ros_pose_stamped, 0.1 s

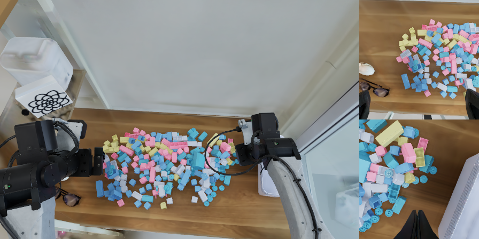R 345 -198 174, 32 7 -94, 23 -97 0, 3. L 272 276 331, 50 1 -87, 0 -100 -1, 98. Camera 66 5 924, 47 2 -88, 2 -100 -2
right_pose: {position: {x: 0.3446, y: -0.1976, z: 0.1741}, orientation: {x: -0.979, y: -0.116, z: -0.165, w: 0.018}}
right_gripper: {position: 0.0027}
left_pose: {position: {x: 0.2717, y: 0.2761, z: 0.3314}, orientation: {x: -0.966, y: 0.001, z: -0.258, w: 0.004}}
left_gripper: {position: 0.0982}

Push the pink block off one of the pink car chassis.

right_pose: {position: {x: 0.3510, y: -0.1887, z: 0.1536}, orientation: {x: -0.980, y: -0.123, z: -0.155, w: 0.018}}
